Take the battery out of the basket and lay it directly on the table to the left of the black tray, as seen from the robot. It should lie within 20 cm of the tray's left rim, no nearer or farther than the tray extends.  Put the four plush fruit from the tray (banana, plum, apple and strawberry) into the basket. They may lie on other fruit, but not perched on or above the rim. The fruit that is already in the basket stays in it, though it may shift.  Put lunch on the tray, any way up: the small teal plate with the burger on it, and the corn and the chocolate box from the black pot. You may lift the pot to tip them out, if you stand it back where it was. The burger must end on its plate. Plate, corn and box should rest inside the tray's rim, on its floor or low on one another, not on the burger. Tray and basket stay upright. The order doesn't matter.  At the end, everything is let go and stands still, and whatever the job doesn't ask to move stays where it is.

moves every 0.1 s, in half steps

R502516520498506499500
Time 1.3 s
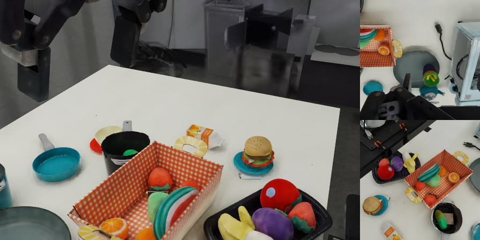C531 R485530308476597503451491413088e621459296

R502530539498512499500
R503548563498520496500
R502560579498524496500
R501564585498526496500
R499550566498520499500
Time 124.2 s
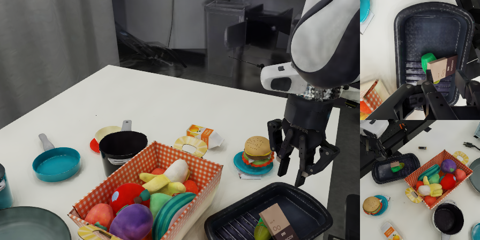C531 R556610375494600493560498420036e605459316

R519526507516508489500
R515528510514508490500
R510526514511508490500
R502524523509508494500
R495522530508508495500
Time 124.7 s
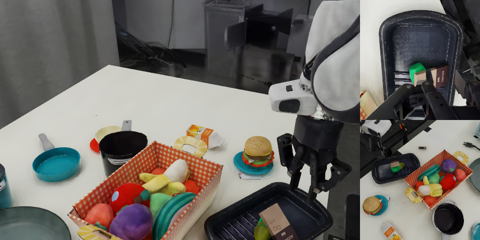C531 R561615371499600498560499420036e604459317

R489520533507508497500
R489520533506508499500
R487522532504508498500
R485522531504508498500
R483518532503506499500
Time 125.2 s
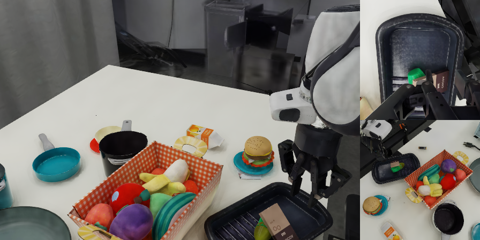C531 R562618371500600499559499420036e600460319

R480512532503508499500
R480506532504508500500
R477502533504506500500
R477500533503506502500
R477500533503508502500
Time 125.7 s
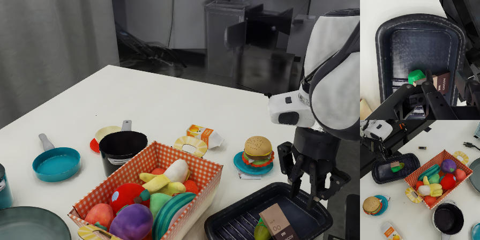C531 R561619372500600499559499419036e599460321

R481500530502508501500
R487502525
R493504515
R498504503
hold
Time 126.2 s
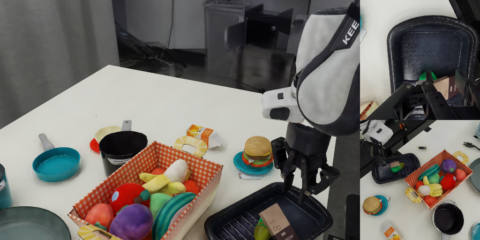C531 R559620376500600500557500418036e596461323

R500498496
R502496497
R502496497
R502496497
R502496497
R502496497
R502496497
R502496497
R502496497
R502496497
R502496497
R503498495
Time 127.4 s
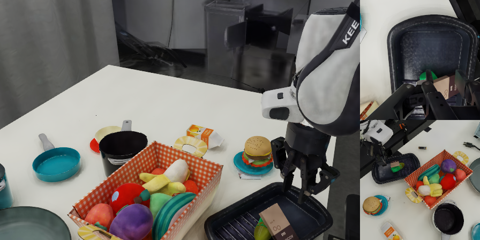C531 R559620376500600500557500418036e596461323

R502500497
hold
hold
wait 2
R503520502
R505540503
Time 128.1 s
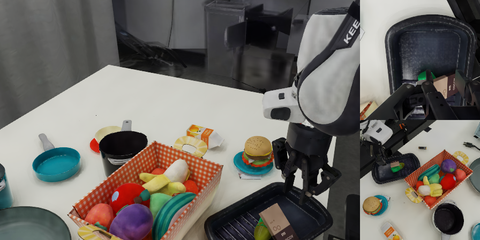C531 R560620375500600499556500417036e596461323

R507560504
R505578508
R504580509504494498500
R499578513505494496500
R493570515504494498500
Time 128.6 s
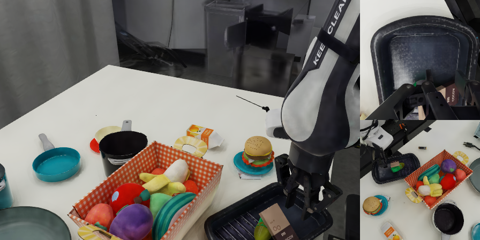C531 R561629373500600499555499417036e588465329

R486562515504494498500
R479548511
R474536507
R470526502
R468520499
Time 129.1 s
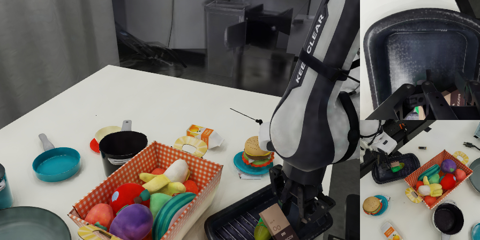C531 R559634372500600498556498417036e583468335

R465516495
R464516494
R462514493
R462516493
R463516491
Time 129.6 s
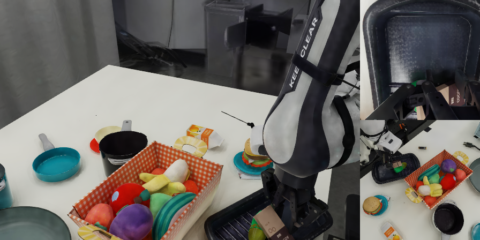C531 R555634370500600499558499418036e581469333

R465516492
R465516492
R467516493
R474516500
R482516505
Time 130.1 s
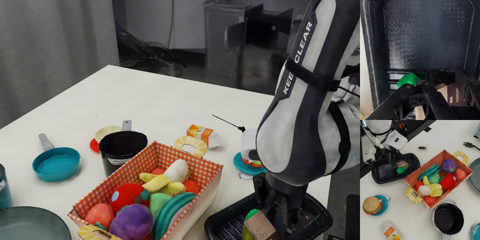C531 R550634367500600499558499419036e579469332

R489516510
R491514511
R501510517
R509506523
R517492522
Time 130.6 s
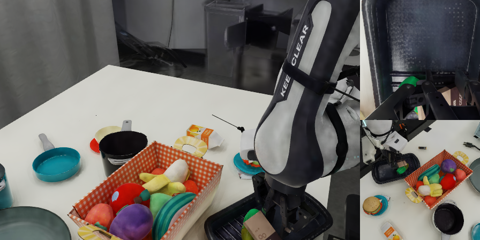C531 R551635368500600500557499418036e578469332

R519478522
R519450519
R518422513
R515414502
R515414491
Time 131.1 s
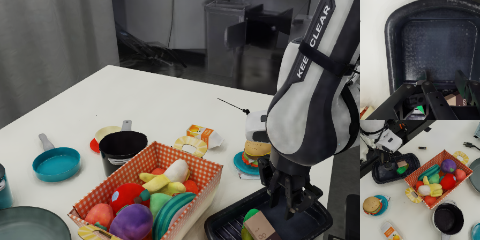C531 R554628375501600502556501417036e583466328

R513436480
R512460477
R510478476
R508490479
R509494482
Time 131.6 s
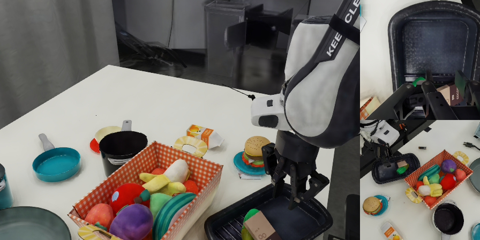C531 R554622374500600501556501417036e592462323

R508494484
R506494487
R503492492
R500494496
hold
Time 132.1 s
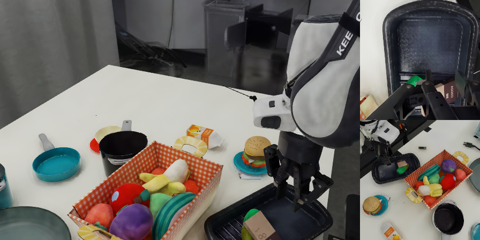C531 R555621372500600500557500418036e593461323

hold
hold
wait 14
R498500503
R498500503
R498476503500502500500
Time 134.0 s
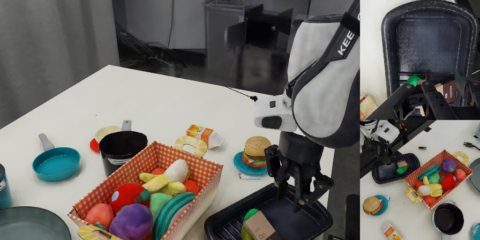C531 R555621372501600500557500418036e594461322

R498452503500504500500
R499430513499520502500
R499412521499536502500
R501414540500548504500
R501422555501554503500
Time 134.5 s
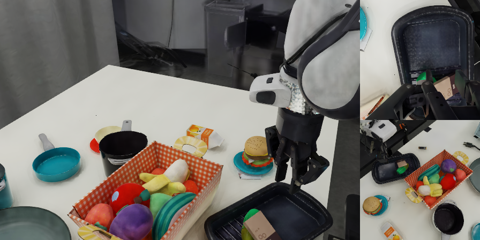C531 R554612376501600500542500409036e602459319

R501440567501556503500
R500456575500556500500
R498472582498556499500
R497484583498556499500
R495496587496558500540
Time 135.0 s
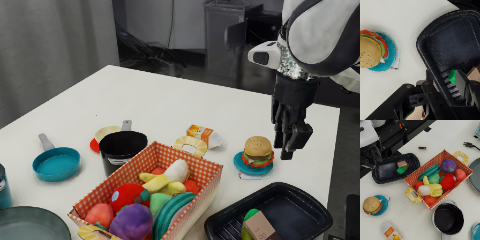C531 R554604391500600502508502400038e603459319

R492504587496558500540
R491508589496560500540
R490510591496560500540
R490512591496560500531
R489512592496558500522
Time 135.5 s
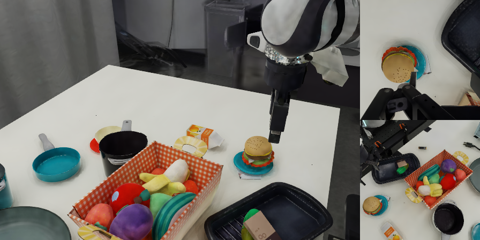C531 R553604407500600502472502404079e595462327

R489512592496558500514
R489514585496554500505
R490512565494542501500
R489514555496536502500
R490514546496532502500
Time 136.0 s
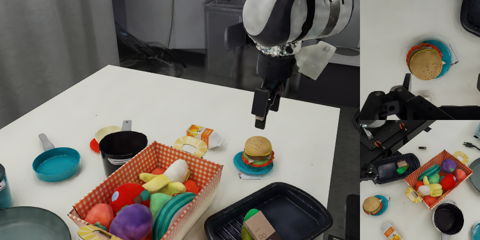C531 R552605421501600502446502416088e588466334

R492514540496530502500
R493512533496526502500
R493510526496520502500
R493512519496516502500
R493516512495514504500
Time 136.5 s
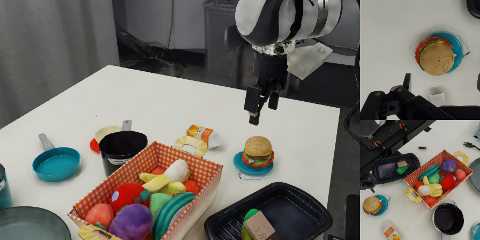C531 R552607426502600502436503423088e584469338

R495518508495512504500
R495520508495512504500
R496518507496510502500
R494512506496508502500
R493508503496506502500
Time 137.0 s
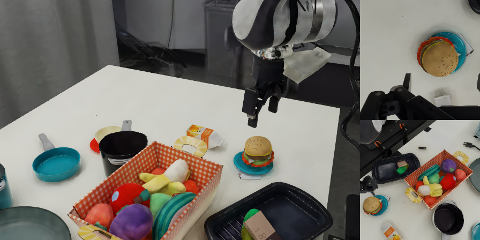C531 R552610428502600501432502426088e582471339

R492504502498504503500
R493502500497504505500
R492502497497504505500
R494502498
R497502498
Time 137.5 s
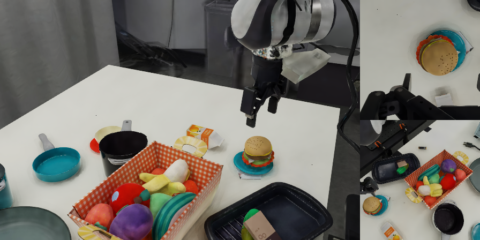C531 R552610428501600501430501428088e582471340

hold
hold
hold
hold
hold
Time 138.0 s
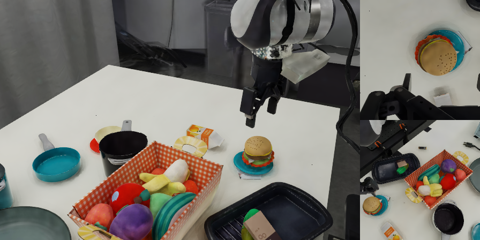C531 R551610428500600500430500428088e582471340

hold
hold
hold
R499516497
R502534494
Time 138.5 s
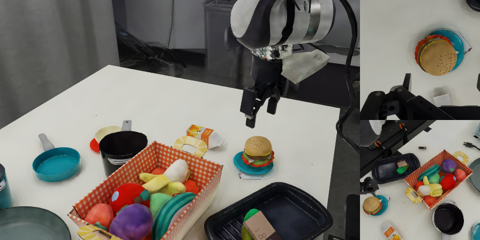C531 R551611427500600499431499428088e581472341

R502556494
R502572497
R503578502
R503574507
R502560508
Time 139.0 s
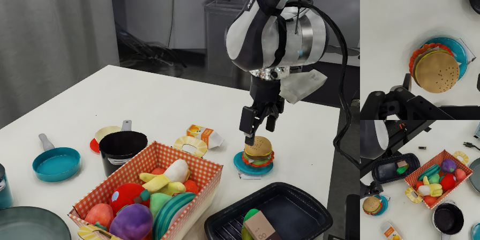C531 R551622425500600497431498428088e577476345

R500548512506500499500
R499536513506500499500
R498530515507500500500
R498522515507500500500
R499520513506500502500
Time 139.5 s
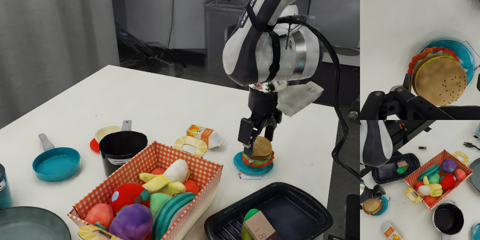C531 R551629425501600497431498428088e574480348

R500520512506500502500
R501520513506500502500
R501520513507500500500
R501516513507498500500
R500510512507498500500
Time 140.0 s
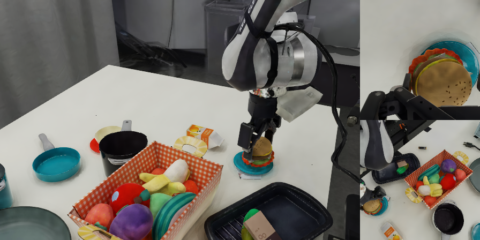C531 R551632425500600497431498428088e573482350

R500506512
R501502510
R501500510
R501500510
R501500506
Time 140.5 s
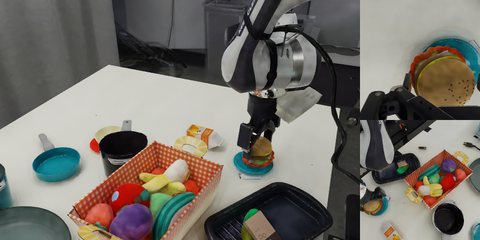C531 R551632427500600499431500427088e573482350

hold
hold
R502500497
R503500495
R503500495
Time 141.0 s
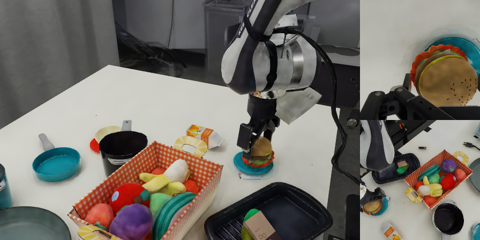C531 R551633427500600500431500427088e573483351

R500498496
R500498496
hold
hold
hold
R498496499
R498496499
R498496499
R498496499
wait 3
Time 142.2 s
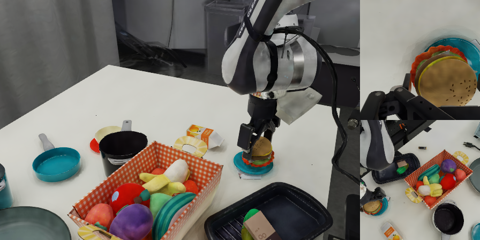C531 R551633427500600500431500427088e573482350

hold
R501500498498500499460
R501500498498500499460
R501500498498500499460
R501500498498500499460
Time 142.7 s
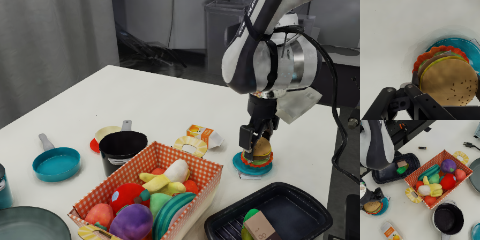C531 R551632427500600500431500427070e573482350

R503502499498500499460
R503502499498502499460
R503502499498502499460
hold
hold
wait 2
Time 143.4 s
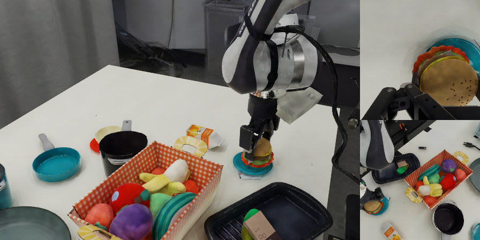C531 R551632426500600500431500427070e573482350

hold
hold
hold
hold
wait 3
R498502503
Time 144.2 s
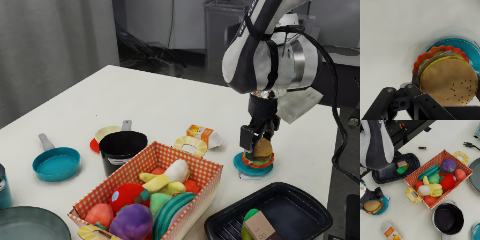C531 R552632426500600500431500428070e573482350

R498502503
R498502503
R498502503
R498502503
R498502503
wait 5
R498492496
R495480492
R489474488
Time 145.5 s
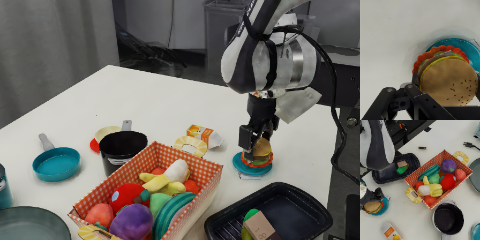C531 R551632426501600500431500428070e573482350

R486468484
R487474483
R489482484
R495488485
R500494486
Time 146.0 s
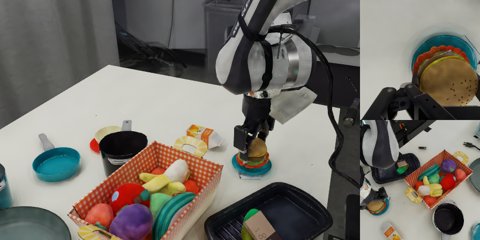C531 R548632425501600500431500428070e571482349

R500500486
R499504483
R499504483
R498504485
R500504486499498502518
R500504486499498502518
R500504486499498502518
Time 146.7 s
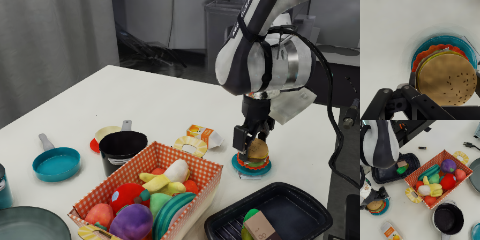C531 R548632424501600499431500428080e571482349

R500502486501498503512
R499496490
R500492496
R502490501
R502490501
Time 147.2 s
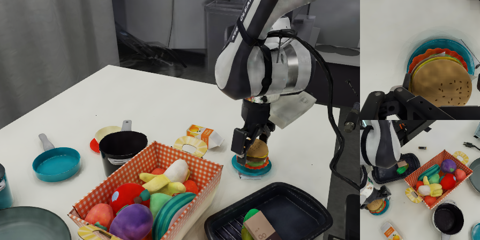C531 R548633423501600499431500428088e571482349

R502490501
R501492498
R501494498
hold
hold
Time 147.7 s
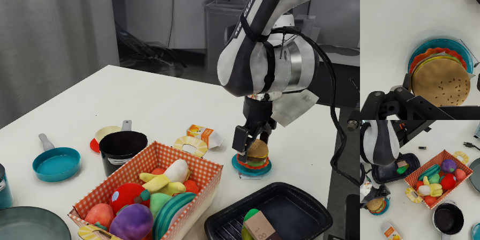C531 R548632423500600500431500427088e572481348

hold
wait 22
R500502507
R503504511
R504504509
R505504508
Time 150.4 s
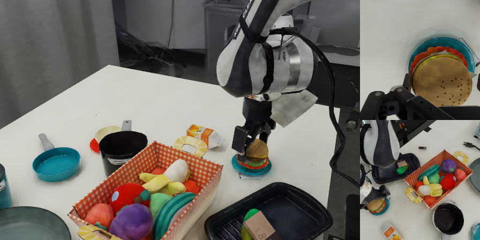C531 R548632424500600500431500427088e572482349

R506502506
R505500503
R505498503498500499460
R505498503498500499460
R506498502498500499460
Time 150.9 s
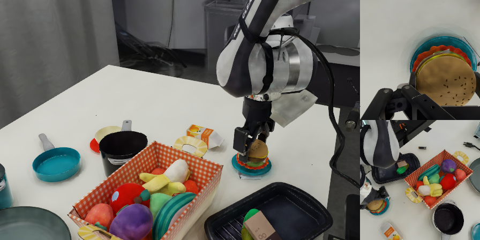C531 R548632424500600501431500428073e572482349

R504500500498500499460
R505502496498500499460
R503502495498500499460
R503502495498500499460
R503502495
R503502495
R503502495
R503502495
R500486496
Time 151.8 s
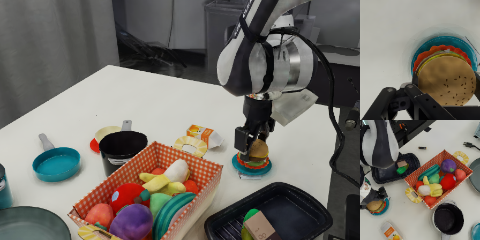C531 R548632425500600500431500428070e572482349

R500470496
R496466488
R489462484
R485464486
R488476485
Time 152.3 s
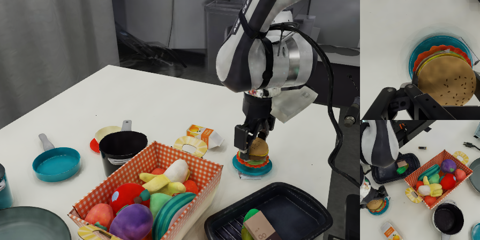C531 R548631424500600499431499427070e572481348

R493488489
R497496489
R498500492
R496504495
R494510498
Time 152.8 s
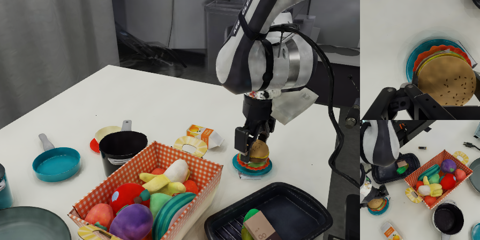C531 R548632422501600498432499427070e571481348

R493508500
R490504501
R490502501
R490502501506502502518
R490502501506502502518
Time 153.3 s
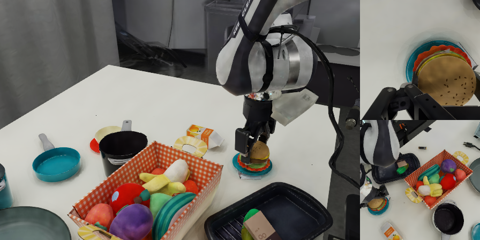C531 R548632422501600498432499427073e571482348

R490502501506502502518
R492500502504502500512
R493498503
R496496502
R499494502
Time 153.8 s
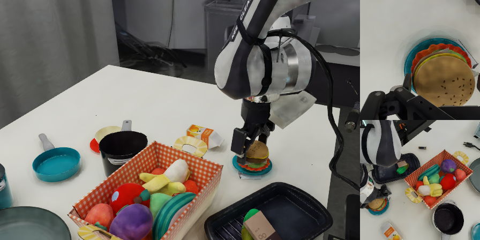C531 R547633422501600500431500427088e571482348

R500496500
R498496499
R499496497
R499496497
R501496498
R501496498
R501496498
R501496498
R501496498
hold
